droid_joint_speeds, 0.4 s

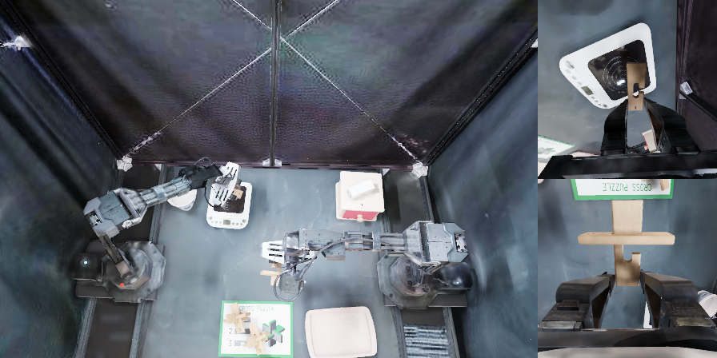R joints -4 5 2 2 65 -91, 17 -19 197, -3 27 -96, 4 96 27, 28. L joints 41 11 16 0 48 -120, 274 128 91, 15 -18 -97, 92 -32 21, 28. Camera -222 7 1257, 43 0 -90, 2 -100 1

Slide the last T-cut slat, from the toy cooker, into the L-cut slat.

[0.00, 0.00, 0.00, 0.00, 0.00, 0.00, 1.00, -0.11, -0.32, 0.45, -0.01, -0.55, 0.49, 1.00]
